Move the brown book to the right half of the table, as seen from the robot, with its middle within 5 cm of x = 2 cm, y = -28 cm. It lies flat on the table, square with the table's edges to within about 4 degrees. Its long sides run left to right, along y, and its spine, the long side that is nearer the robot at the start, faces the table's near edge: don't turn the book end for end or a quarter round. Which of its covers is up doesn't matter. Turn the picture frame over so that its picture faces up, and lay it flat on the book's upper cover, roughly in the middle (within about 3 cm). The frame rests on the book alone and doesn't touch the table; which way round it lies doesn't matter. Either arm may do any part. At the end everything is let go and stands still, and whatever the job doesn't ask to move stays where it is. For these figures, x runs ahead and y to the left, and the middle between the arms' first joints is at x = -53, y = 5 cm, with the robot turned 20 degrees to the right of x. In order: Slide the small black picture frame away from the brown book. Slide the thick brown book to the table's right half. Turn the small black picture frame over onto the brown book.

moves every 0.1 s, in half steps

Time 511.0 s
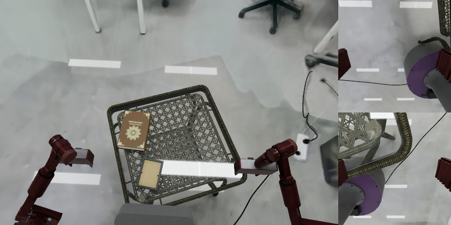C562 R596786321498600502600502496092e639762259 L397786332500600499600500496092e360767274

L514504507e508502508
L553520519496502496500e533504522
L606534538494504492500e567506544
L655540553494506492500e598502565
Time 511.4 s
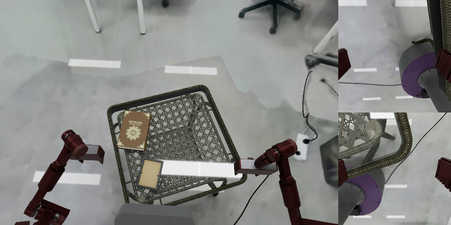C562 R596786321498600502600502496092e639762259 L413790338504600496600495494092e369767280

L688538558494508494500e618494576
L713532554496510496500e639482578
L721522544500512500500e644468572
L712512532502512504500e644458564
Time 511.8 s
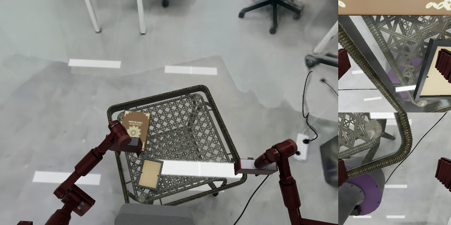C562 R596786321498600502600502496092e639762259 L457796349506600494599493487092e396762295

L692502523506512508500e635450551
L657496513511510509500e614452536
L612494506508506508500e583462521
L566496500506504504500e551476509
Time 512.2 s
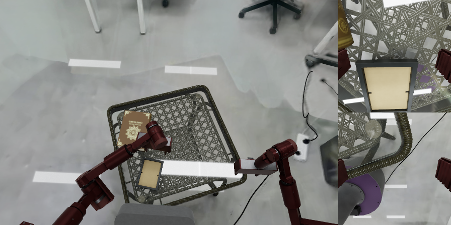C562 R596786321498600502600502496092e639762259 L487796352502600499598498480092e418754303

L524500499e520492501
L502502498
L498504496
L498504496
L498504496
L498504496
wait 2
L498512498
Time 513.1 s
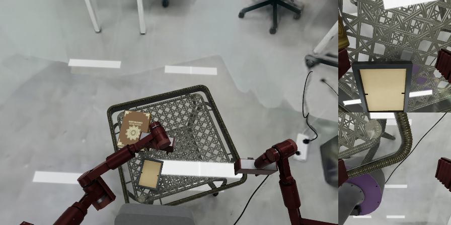C562 R596786321498600502600502496092e639762259 L489796352501600500598499480092e419753303

L494522494
L494524492498500500493
L492526494498500500493e476500505
L492526494500500500494e472498508
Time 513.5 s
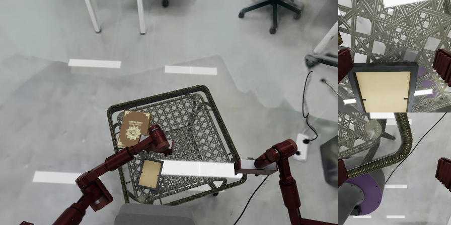C562 R596786321498600502600502496092e639762259 L488801351501600499598499480085e417754302

L490526495500500502495
L494524492500500502494
L492526492500500500495
L490526495500500500495e476504499
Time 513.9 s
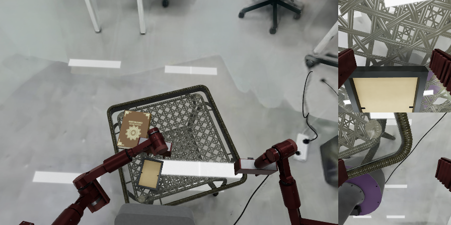C562 R596786321498600502600502496092e639762259 L486806350500600500598500480078e414756301

L492524494e476502503
L485518491
L481512487
L481508481500494500500
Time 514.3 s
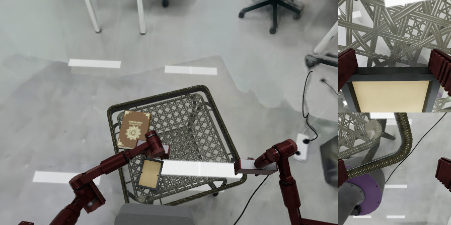C562 R596786321498600502600502496092e639762259 L483809348501600500598499481076e409757300

L485502477500488500500
L487502477500490500500
L487502477500490500500e481510491
L487500475500488500500e481510491
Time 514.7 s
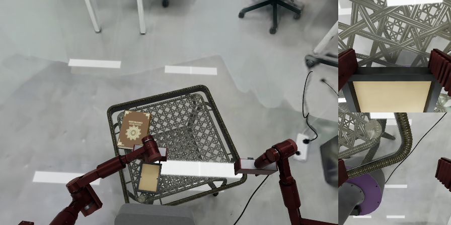C562 R596786321498600502600502496092e639762259 L480809343501600501599499490076e406760297

L487500477500488500500
L489502477500488500500
L489502475500488500500
L488502473498488500500
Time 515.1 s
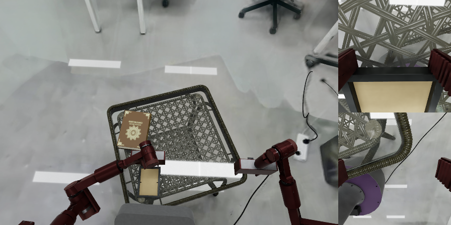C562 R596786321498600502600502496092e639762259 L478810338501600500600499499076e404763294

L490502472498488500500
L491500474500488500500
L493500474500488500500
L492502472500488500500
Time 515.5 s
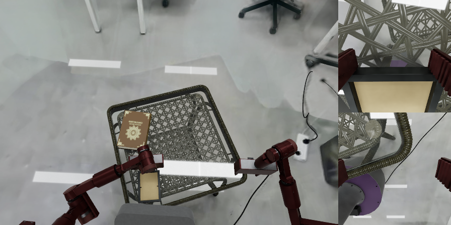C562 R596786321498600502600502496092e639762259 L476810332501600500600499508076e402766290

L493502474500488500500
L493500474500488500500
L494500472500488500500
L495502474500488500500
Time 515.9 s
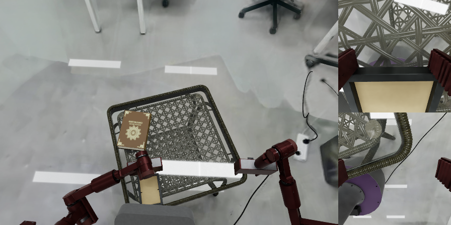C562 R596786321498600502600502496092e639762259 L475810327501600500599499517076e402769286

L496502472500488500500
L496502470498490500500
L496502472498490500500
L499500474500490500500
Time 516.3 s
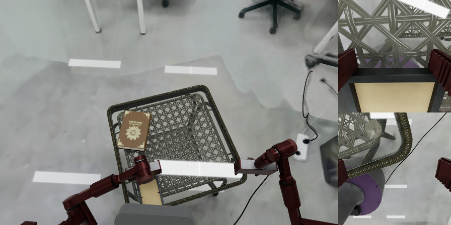C562 R596786321498600502600502496092e639762259 L474810321501600500596499527076e401772281

L498500472500490500500
L500500470500490500500
L502502472500490500500
L503502474500492500500
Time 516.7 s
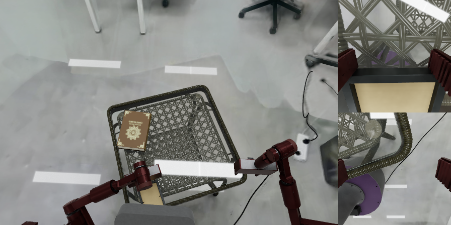C562 R596786321498600502600502496092e639762259 L474810316501600500594499534076e402774277

L505500474
L506500472500496500500
L509500473
L502492492e495496510
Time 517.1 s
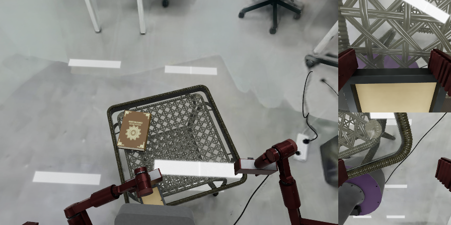C562 R596786321498600502600502496092e639762259 L475810310501600500593499536076e402775274

L495484510e491490525
L493478516
L497476510
L498476508500500500505
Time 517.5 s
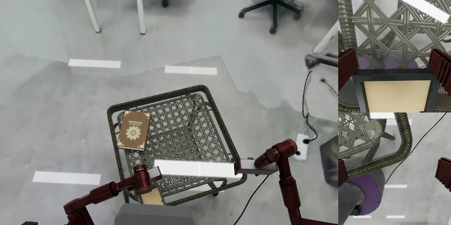C562 R596786321498600502600502496092e639762259 L474805312500600500593500536077e402773278

L498476508500500500505
L498474508
L498474506e494486528
L496474506500500500505e490484533
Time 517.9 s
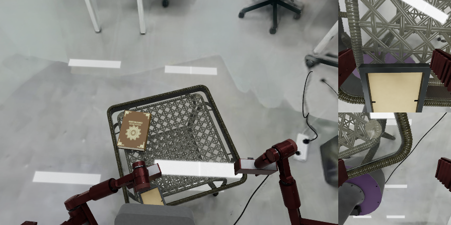C562 R596786321498600502600502496092e639762259 L474800314501600500593499537082e403771282

L494476508500500500505
L496476508
L498476508
L498474508500500500505e494482528
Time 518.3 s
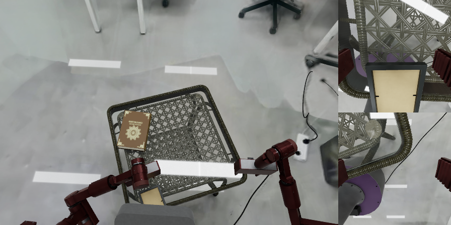C562 R596786321498600502600502496092e639762259 L473795315500600500593500537087e403769286

L498474506500500500505e490480533
L497474510
L496476508
L498486504
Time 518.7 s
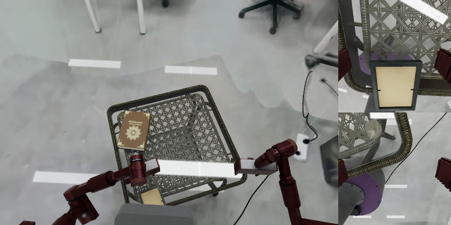C562 R596786321498600502600502496092e639762259 L472790317500600500593500537090e403766291

Le491492513
Le491492511
hold
hold
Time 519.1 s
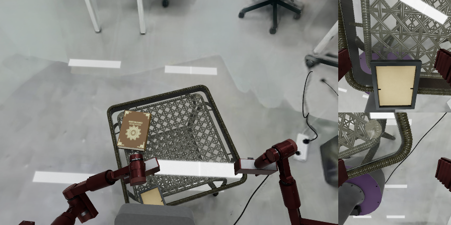C562 R596786321498600502600502496092e639762259 L472789317500600500593500537090e402765292

hold
L499502512e494498502
L492510544506502498500e484494509
L481516587512502497500e469490516
L463518630518502499500e459482522
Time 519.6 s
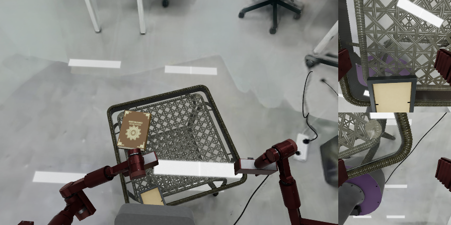C562 R596786321498600502600502496092e639762259 L470792330502600506594496535090e397763294

L443514663524502499500e449476527
L418508687528504502500e441472527
L393498702530504506500e440468529
L373486703533504510500e439466527
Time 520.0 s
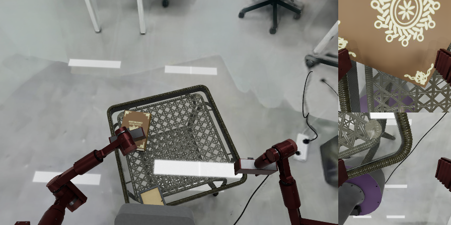C562 R596786321498600502600502496092e639762259 L451793371500596527595492529090e386757300

L360474692533506514500e441466523
L361466664529508516500e449468517
L373462635525506517500e457472514
L395468600519504513500e466478510
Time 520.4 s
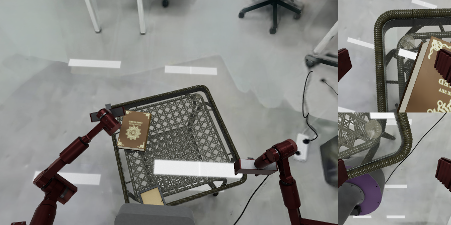C562 R596786321498600502600502496092e639762259 L424786404491588546597498523090e376752303

L435478558510502507500e478486505
L475492519e492494502
L494498502
hold
